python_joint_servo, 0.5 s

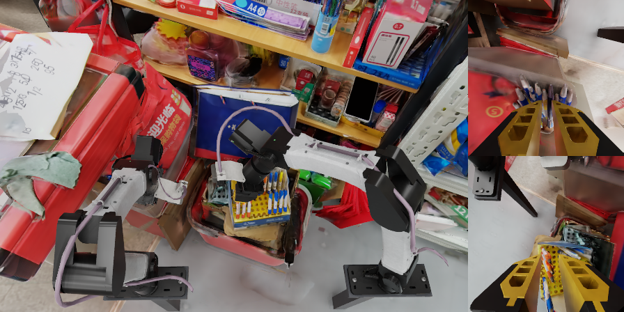R joints 52 113 87 -46 -22 -40, 215 78 95, -14 45 -88, 99 12 -9, 24. L joints -4 75 37 -38 -9 97, 242 321 47, 25 15 -96, -96 19 -22, 12. Camera -158 87 959, 49 0 -87, -1 -100 0
right.servo_j([0.916, 1.979, 1.510, -0.806, -0.389, -0.694])
right.gripper.move(0.024)
left.servo_j([-0.078, 1.308, 0.645, -0.661, -0.157, 1.696])
left.gripper.move(0.012)

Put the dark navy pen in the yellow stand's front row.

right.servo_j([0.952, 1.511, 0.834, 0.129, -0.252, -0.243])
left.servo_j([-0.074, 1.296, 0.611, -0.641, -0.138, 1.702])
left.gripper.move(0.011)
